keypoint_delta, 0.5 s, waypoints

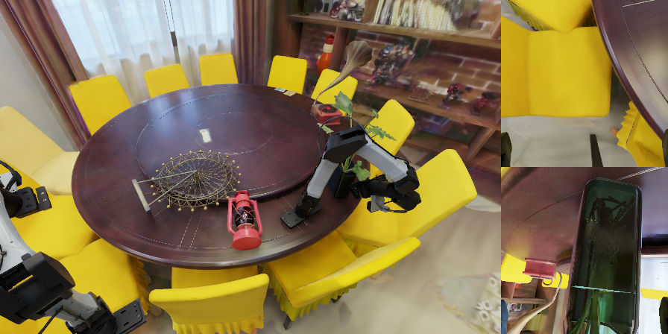R 472 714 709, -10 63 77, -96 14 -24, 98. L -627 531 416, -30 86 40, 81 2 58, 98. Camera 861, 0 65 76, 100 0 0

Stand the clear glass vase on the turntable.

R488521505489498505485474511 L500500500
